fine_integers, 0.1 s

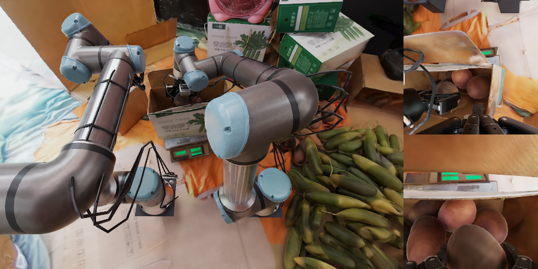R 422 131 317, -3 15 -99, -18 97 16, 75. L 378 268 465, 6 -37 -93, -17 91 -38, 0. Camera -198 5 1128, 47 3 -88, 1 -100 -2
42153,13056,31683,2810,-31048,-2438,7484,37843,26765,46488,-2780,30405,-5993,25

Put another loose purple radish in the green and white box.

42255,13053,31259,2808,-31050,-2457,3525,37837,26756,46478,-2780,30398,-5997,16
